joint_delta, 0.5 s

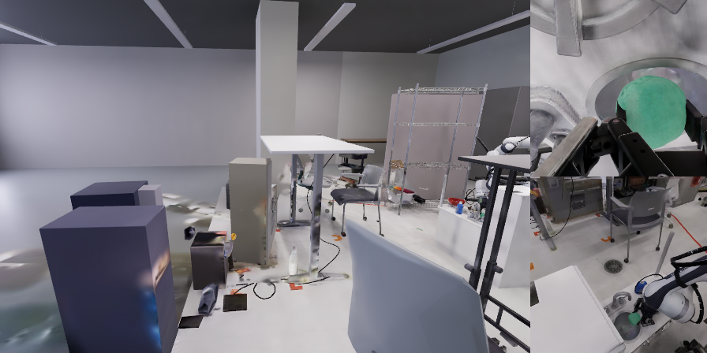R joints -19 92 27 -86 28 176 -124, 562 134 38, 15 47 -87, -97 24 -3, 53. Camera 2762 2234 971, -4 -97 -24, -100 5 0

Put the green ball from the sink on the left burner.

R505474504459519524475460
